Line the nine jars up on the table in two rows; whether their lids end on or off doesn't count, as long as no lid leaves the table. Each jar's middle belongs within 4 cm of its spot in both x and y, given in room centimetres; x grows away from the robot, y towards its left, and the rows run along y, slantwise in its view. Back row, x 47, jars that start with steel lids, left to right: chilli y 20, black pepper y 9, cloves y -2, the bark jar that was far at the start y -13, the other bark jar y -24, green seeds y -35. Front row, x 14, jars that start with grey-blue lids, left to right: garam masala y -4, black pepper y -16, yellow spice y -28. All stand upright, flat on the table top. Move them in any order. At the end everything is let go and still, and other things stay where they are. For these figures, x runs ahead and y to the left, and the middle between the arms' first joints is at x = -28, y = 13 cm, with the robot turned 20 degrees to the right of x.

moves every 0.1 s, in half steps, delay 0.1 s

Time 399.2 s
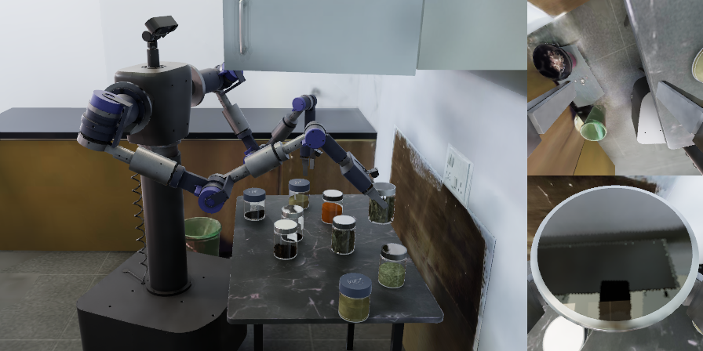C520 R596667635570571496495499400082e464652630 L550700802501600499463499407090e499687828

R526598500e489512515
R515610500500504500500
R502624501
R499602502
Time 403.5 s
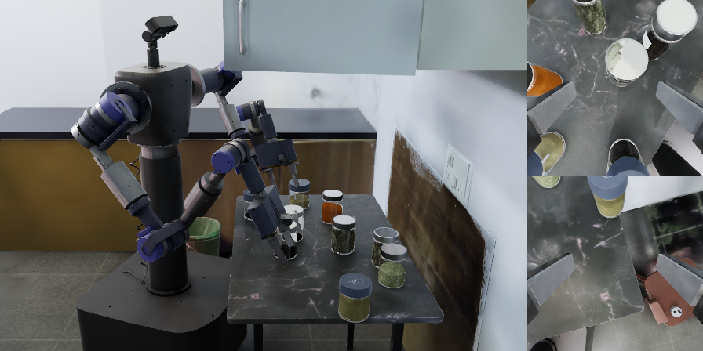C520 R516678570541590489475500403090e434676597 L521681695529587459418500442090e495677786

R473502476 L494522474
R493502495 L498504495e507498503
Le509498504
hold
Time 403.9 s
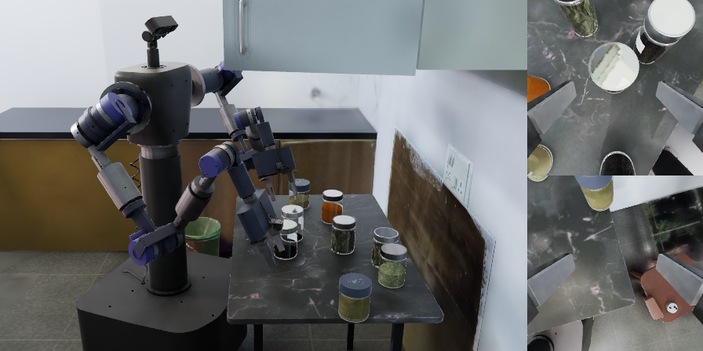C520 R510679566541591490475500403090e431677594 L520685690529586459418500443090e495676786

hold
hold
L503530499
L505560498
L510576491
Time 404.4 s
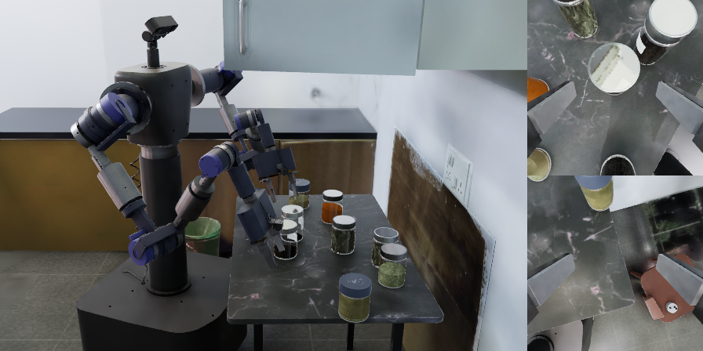C520 R510679566541591490475500403090e431677594 L520688689529586458418500443090e496677788

L516582483e512510538
L522562473e525496519
L529538467
L523518471
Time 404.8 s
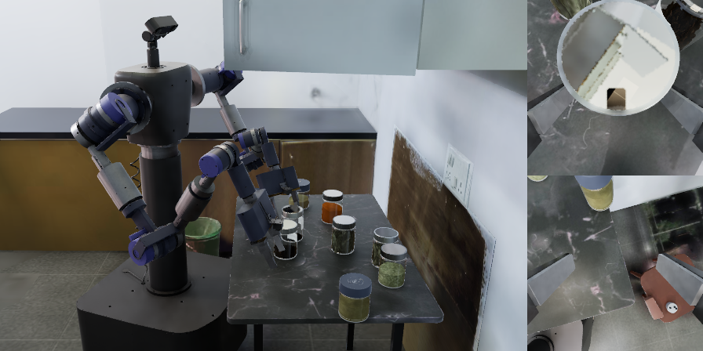C520 R510679566541591490475500403090e431677594 L524704685529587459418501443090e497679793

L516506476
L507504488500500500495e522488500
L502502496500500500495e523490507
L502500501500500500492
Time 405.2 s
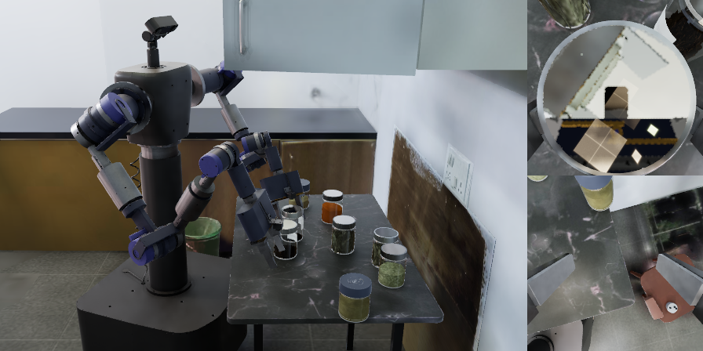C520 R510679566541591490475500403090e431677594 L527705681529586459418501443087e500677791

L500500500500500500492
L500500500500500500492
L500500500500500500495
L506482502500500500495
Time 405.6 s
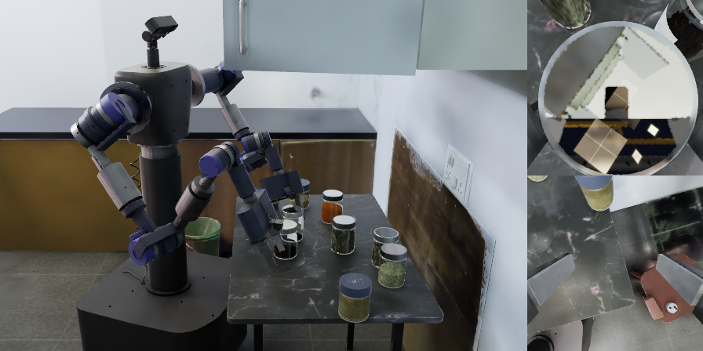C520 R510679566541591490475500403090e431677594 L527705681529586459418501443082e501676791

L510464506500500500506
L535446515
L559436525498496499500
L581430525498492499500
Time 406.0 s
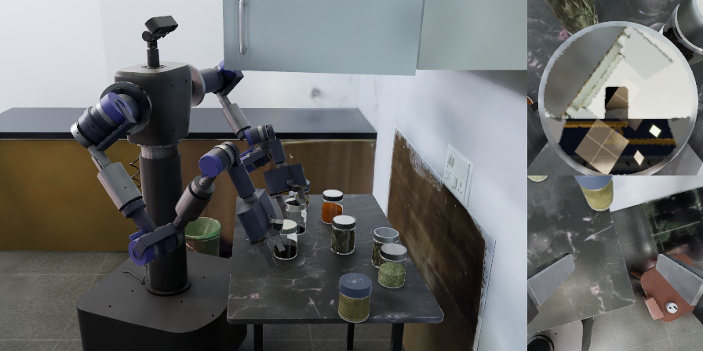C520 R510679566541591490475500403090e431677594 L532697683529586459418500442082e505673791

L592426523500490500500e560452497
L589444509500490500500e551452491
L587462493501490498500
L596482484500488500500
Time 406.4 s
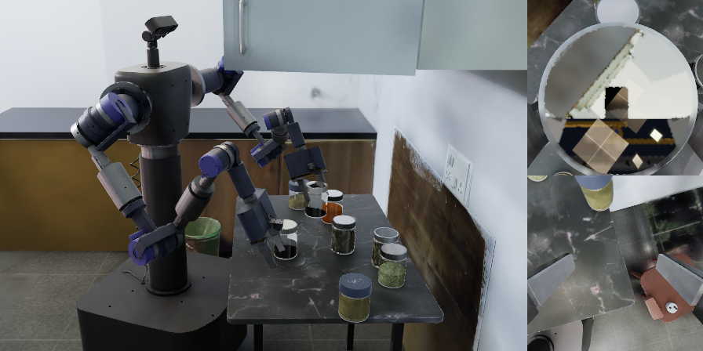C520 R510679566541591490475500403090e431677594 L551684687533586461423501436082e516664789

L608496480500486500500
L607496497500486500500
L600496514500486500500
L590498540498486499500
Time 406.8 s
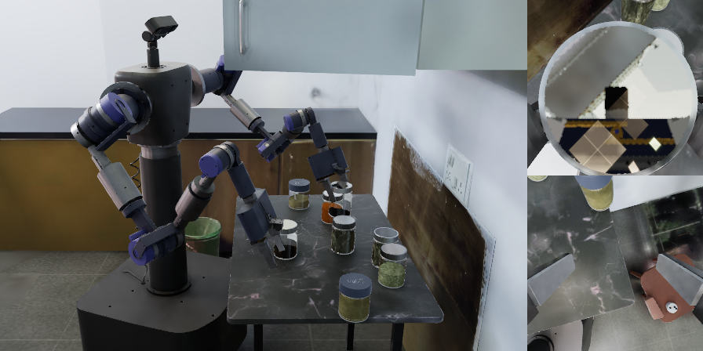C520 R510679566541591490475500403090e431677594 L573683685536587465430500429082e522657787

L580496562499488497500
L567500582501488498500
L555500597500486500500
L544514586500490500500
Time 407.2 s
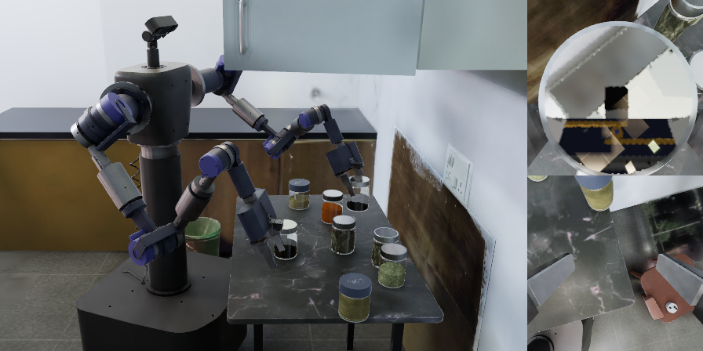C520 R510679566541591490475500403090e431677594 L589682699540586468437500423082e526656795

L535528571502492501500
L535552556502494501500e489530537
L538574544500494500500e482534534
L529572529
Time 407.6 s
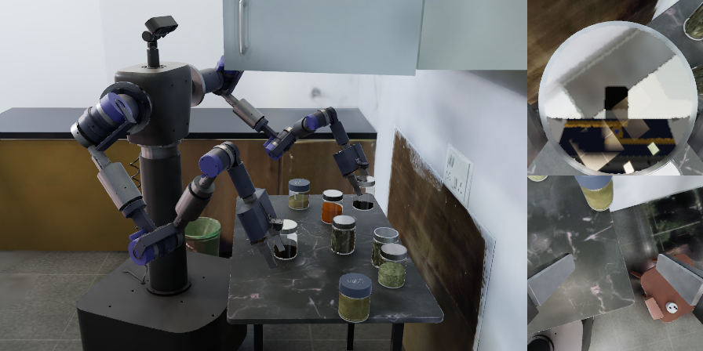C520 R510679566541591490475500403090e431677594 L597690713541586470441501419082e527661805

L521562517
L510546506
L503534503
L500522500
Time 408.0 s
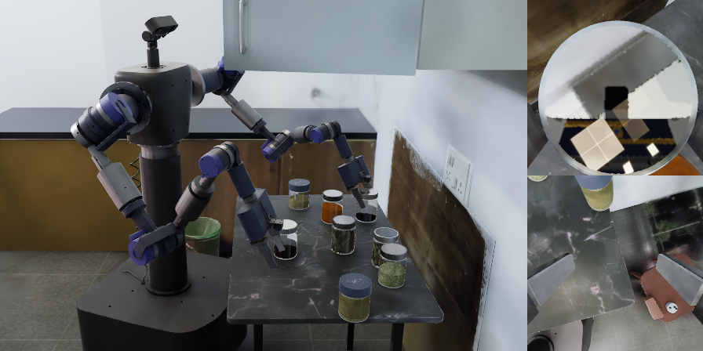C520 R510679566541591490475500403090e431677594 L601703717541586471443500418082e524665808

L500516500
L500508500
hold
hold
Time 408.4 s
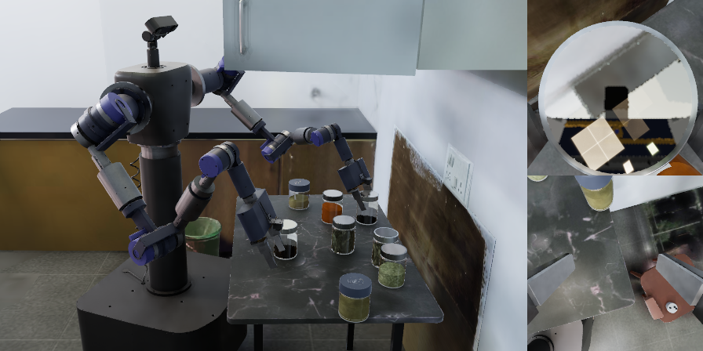C520 R510679566541591490475500403090e431677594 L602705717542586471443500418082e523665809

hold
L500498500500500500514
L500498500500500500509
hold
hold
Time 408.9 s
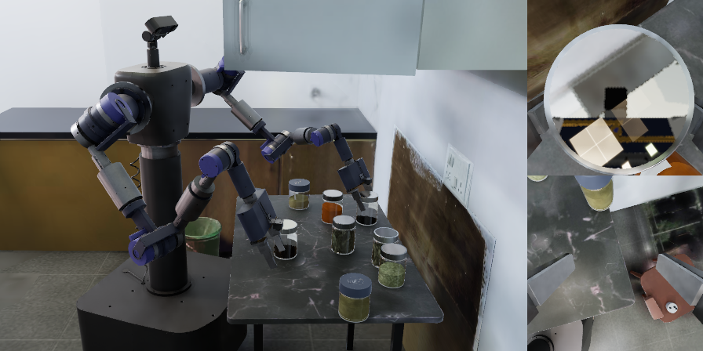C520 R510679566541591490475500403090e431677594 L602705717542586471443500418090e523665809

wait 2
L491478507
L479456515
L467430523
L457412530
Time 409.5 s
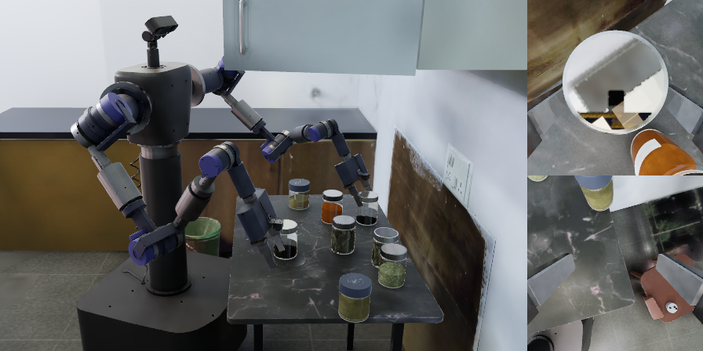C520 R510679566541591490475500403090e431677594 L598698719542586471442501419090e524665810

L469426522498502499500
L483440510497504497500
L483458489497506497500
L482472466497506497500
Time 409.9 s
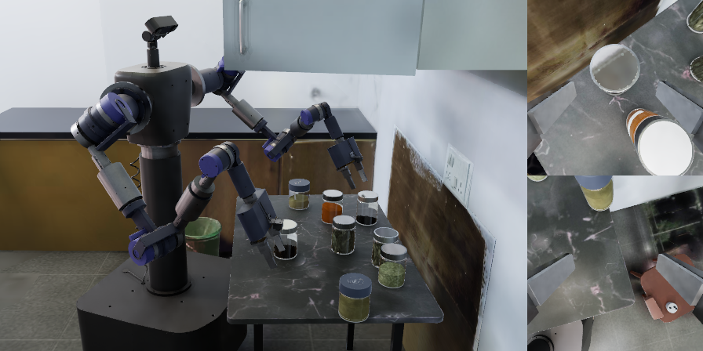C520 R510679566541591490475500403090e431677594 L592683722543585469441500419090e525664811

L469486435493510495500
L455496410490516492500
L448498396489522489500
L444500390488524488500
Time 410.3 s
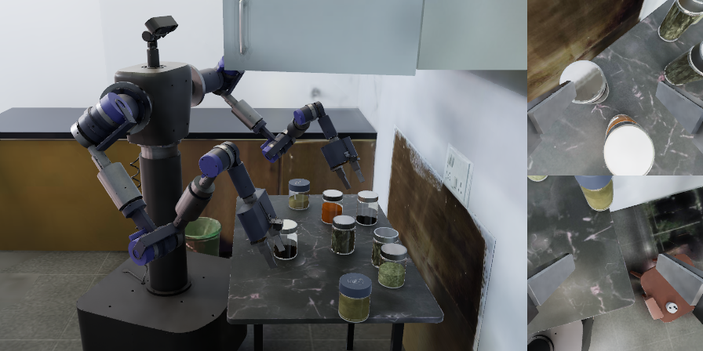C520 R510679566541591490475500403090e431677594 L585680707543581461433499425090e523664806

L443500387488522488500e464518457
L442500389489522489500e465514453
L443508392490518492500
L446512395490514492500
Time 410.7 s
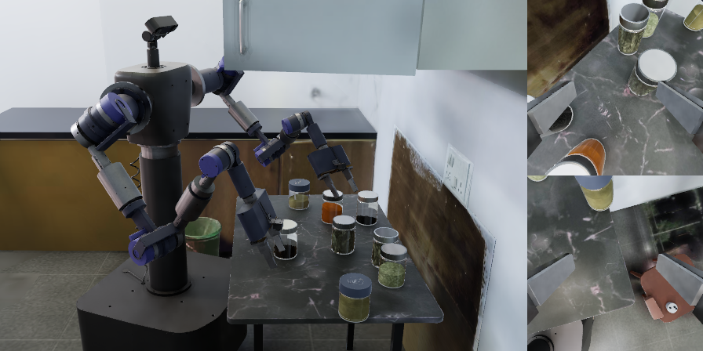C520 R510679566541591490475500403090e431677594 L573680683542573446422500438090e517667797

L458518419495510496500
L469520444
L485510470
L497502492
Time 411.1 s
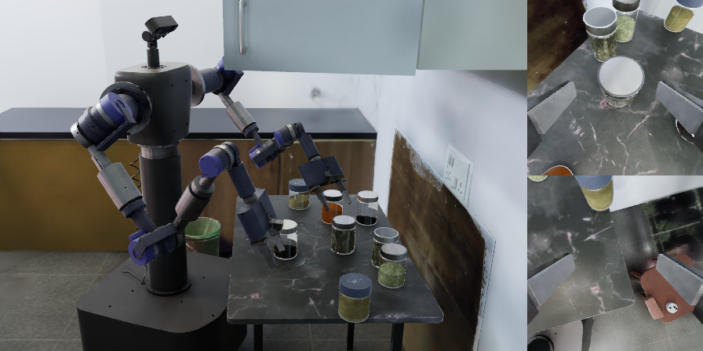C520 R510679566541591490475500403090e431677594 L565684668541571442418500443090e513667790

hold
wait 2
L501530498
L501560498
L508578492
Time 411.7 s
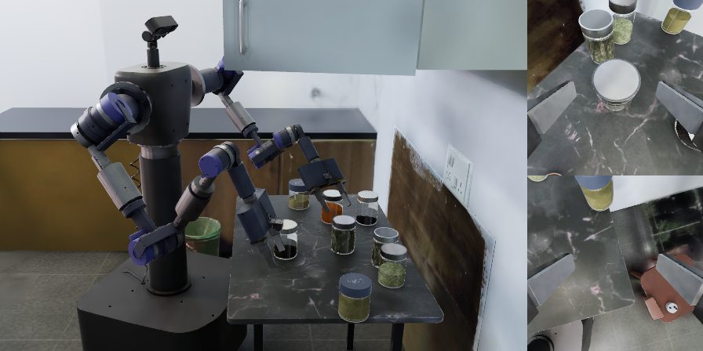C520 R510679566541591490475500403090e431677594 L565687666541570441418500443090e511668789

L513586484501500498500
L521562472
L524540464
L522518468
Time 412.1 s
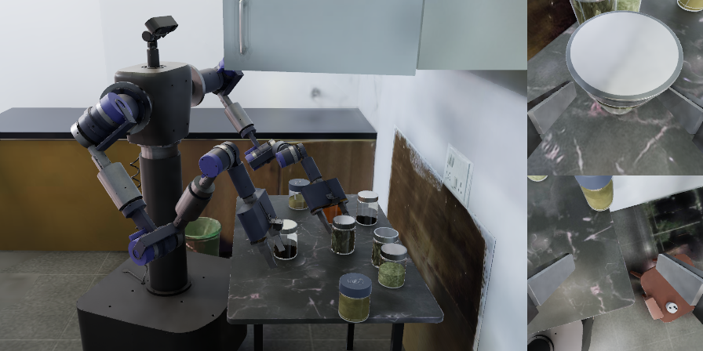C520 R510679566541591490475500403090e431677594 L569704663541571443418501442090e509670789

L515504474
L507504488500500500495e515486495
L500500496500500500495e515492506
L500500500500500500492
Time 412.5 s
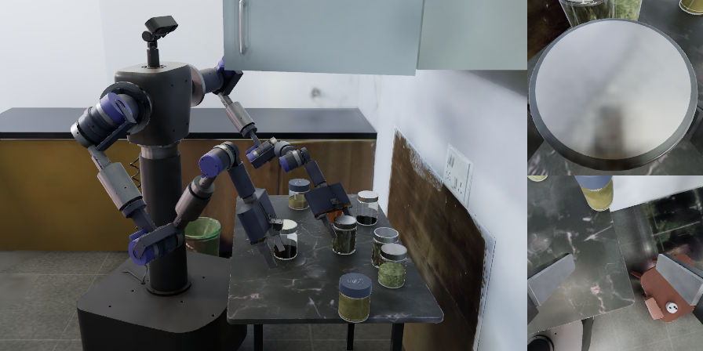C520 R510679566541591490475500403090e431677594 L571705658541570442418501443087e510666785

L502500501500500500492
L500502500500500500492
L500502500500500500495
L500500500500500500495
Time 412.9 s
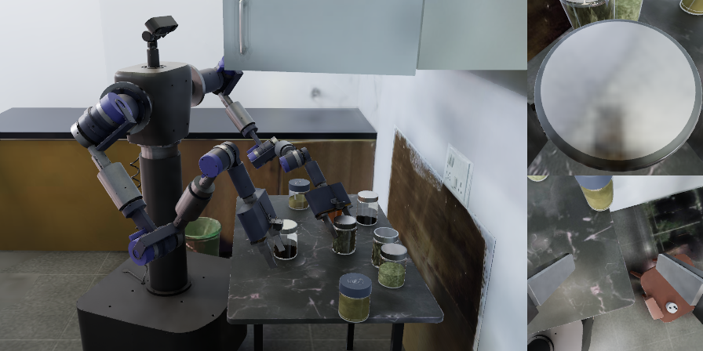C520 R510679566541591490475500403090e431677594 L571705658542570442418501443082e511666786

L506480500500500500506
L516462502
L538450503
L559446505500496500500
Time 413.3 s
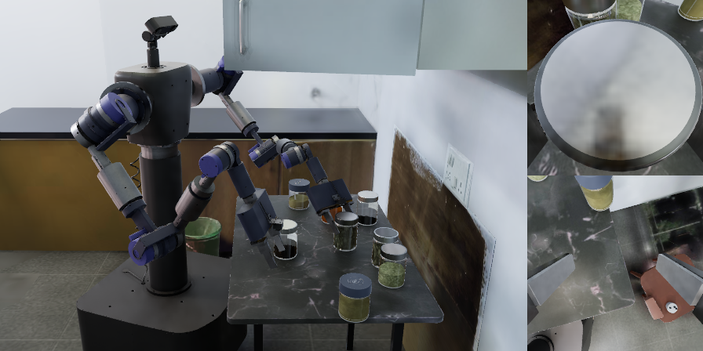C520 R510679566541591490475500403090e431677594 L573700658541570442418501443082e513664785

L568464504498492499500
L571486506498492499500
L569498507500492500500
L566508508500492500500
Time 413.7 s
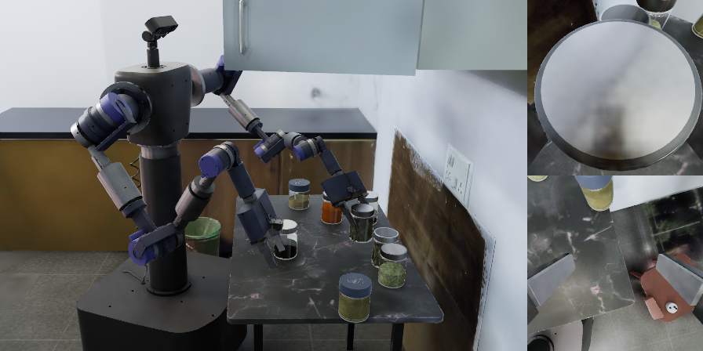C520 R510679566541591490475500403090e431677594 L588695660544570444421501438082e518657783

L560524506
L555540503
L533538503
L513532501
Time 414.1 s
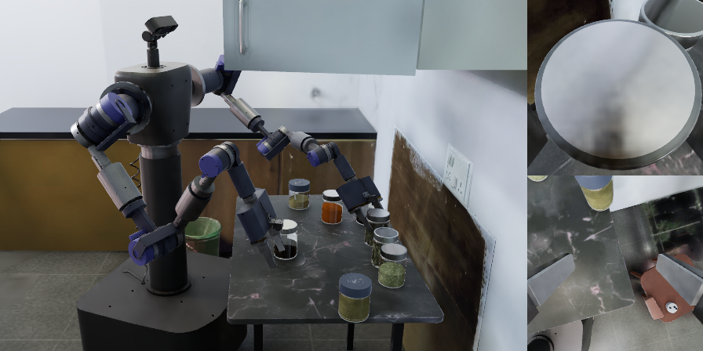C520 R510679566541591490475500403090e431677594 L601701662546570446423501436082e520653780

L503524499
L498518499
L500510500
Le506492500
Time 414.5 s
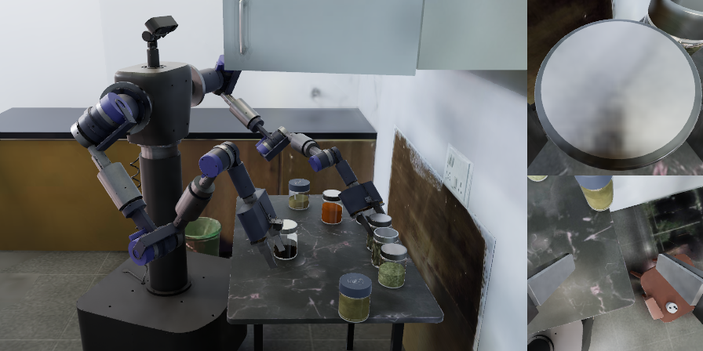C520 R510679566541591490475500403090e431677594 L602705661546570445423501436082e520653780

Le507492503
hold
hold
hold
